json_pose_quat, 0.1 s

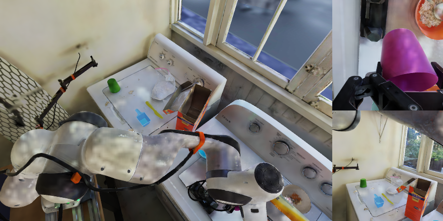R 640 -372 163, 8 -1 -100, 94 34 7, 73. Camera 350 -367 923, 24 53 -81, 91 -41 0
{"arm": {"position": [0.640, -0.372, 0.163], "rotation": [0.036, 0.575, 0.817, 0.017], "gripper": 0.073}}

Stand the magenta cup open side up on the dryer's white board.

{"arm": {"position": [0.651, -0.401, 0.146], "rotation": [0.150, 0.552, 0.816, -0.082], "gripper": 0.032}}
